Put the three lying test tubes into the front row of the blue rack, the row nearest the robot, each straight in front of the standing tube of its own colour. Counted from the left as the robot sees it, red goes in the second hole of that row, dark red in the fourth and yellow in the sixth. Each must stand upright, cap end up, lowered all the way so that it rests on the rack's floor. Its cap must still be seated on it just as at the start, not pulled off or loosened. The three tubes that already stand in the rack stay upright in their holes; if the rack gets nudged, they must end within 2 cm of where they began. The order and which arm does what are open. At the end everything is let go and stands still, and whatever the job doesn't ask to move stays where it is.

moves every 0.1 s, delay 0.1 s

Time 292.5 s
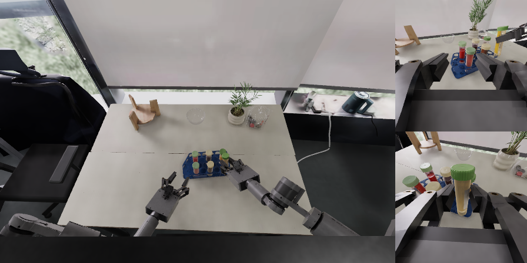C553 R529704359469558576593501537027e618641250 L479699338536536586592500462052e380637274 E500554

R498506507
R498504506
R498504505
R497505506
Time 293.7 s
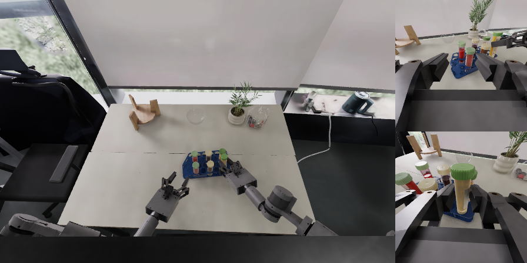C553 R529707363467545583593501537027e611641242 L479699338536536586592500462052e380637274 E500554

R502507493507499501490
R501506493506499501490e501500500
R501504495506499500490
R501504498503499499490
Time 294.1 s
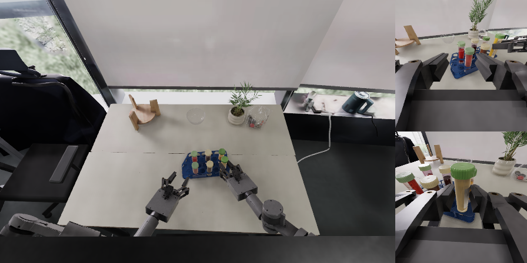C553 R529711359465537586593503536027e607640237 L479699338536536586592500462052e380637274 E500554

R501505500
R500505500
R500504501
R500504500
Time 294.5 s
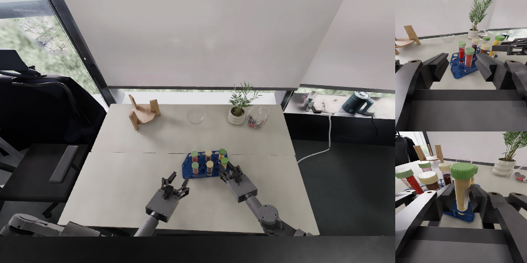C553 R529712359465537586593501537027e609641241 L479699338536536586592500462052e380637274 E500554

R500504500e505501508
R500503500e505501508
R500503501
R500504500
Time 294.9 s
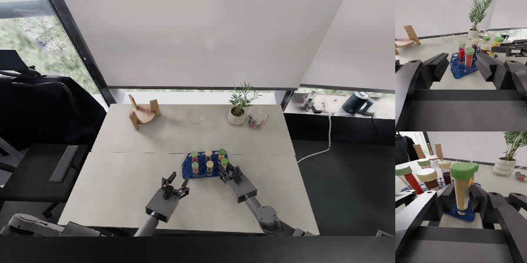C553 R529714359465537586593501537027e610641243 L479699338536536586592500462052e380637274 E500554

R500503500
R500503500
R500503500
R501503500
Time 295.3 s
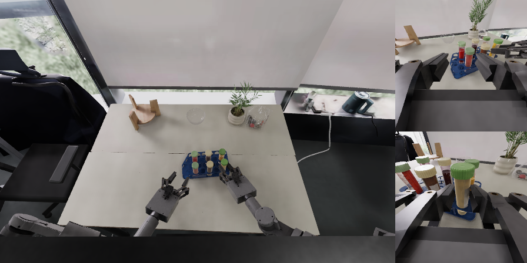C553 R529715359465537586593501537027e610642244 L479699338536536586592500462052e380637274 E500554

R501503500
R500504500
R500502500
R500500501
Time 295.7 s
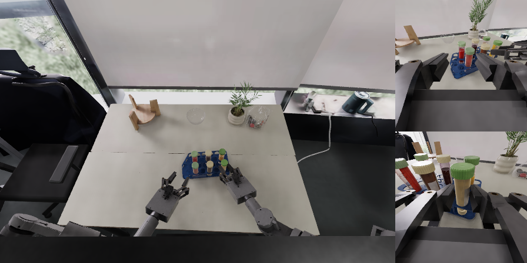C553 R529717359465537586593501537027e610642245 L479699338536536586592500462052e380637274 E500554

hold
hold
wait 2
R500500500500500500527
R500500500500500500527
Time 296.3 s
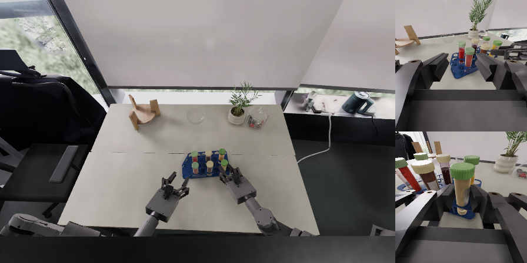C553 R529717359465537586593501537030e610642245 L479699338536536586592500462052e380637274 E500554

R500500500500500500523
R500500500500500500506
hold
hold
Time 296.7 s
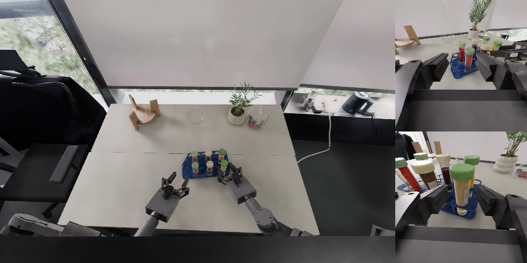C553 R529717359465537586593501537052e611641243 L479699338536536586592500462052e380637274 E500554

hold
R504494490
R507487481
R515482474
R521478472
R526476475
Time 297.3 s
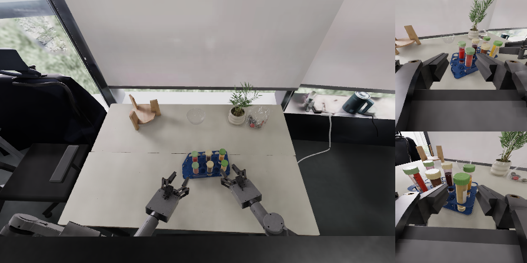C553 R534708350465536587593500537052e617639233 L479699338536536586592500462052e380637274 E500554

R530475479e531488470
R526480484e528489480
R519484489
R510493494
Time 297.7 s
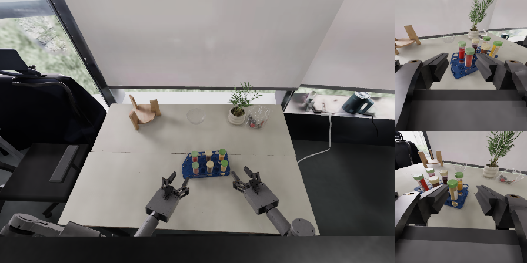C553 R545699344466536587593500537052e626635223 L479699338536536586592500462052e380637274 E500554

R503499498
hold
hold
hold
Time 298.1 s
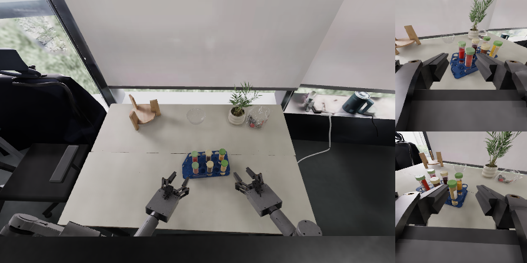C553 R545698343466536587593501537052e627634221 L479699338536536586592500462052e380637274 E500554

hold
hold
hold
hold
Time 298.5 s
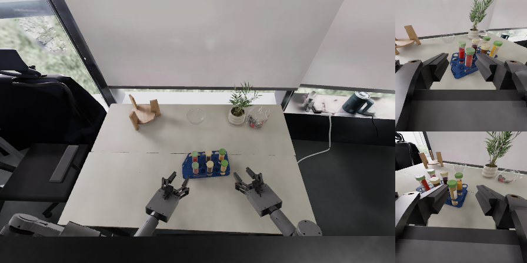C553 R545698343466536587593501537052e627634221 L479699338536536586592500462052e380637274 E500554

hold
hold
hold
hold
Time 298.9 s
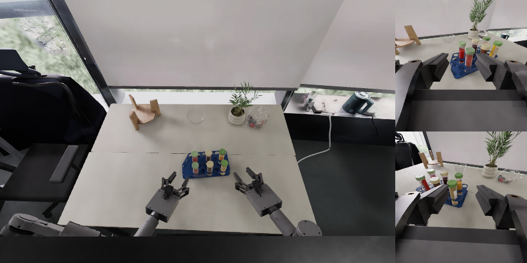C553 R545698343466536587593501537052e627634221 L479699338536536586592500462052e380637274 E500554

hold
hold
hold
hold
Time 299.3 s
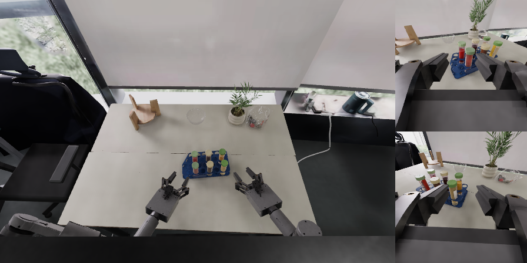C553 R545698343466536587593501537052e627634221 L479699338536536586592500462052e380637274 E500554

done
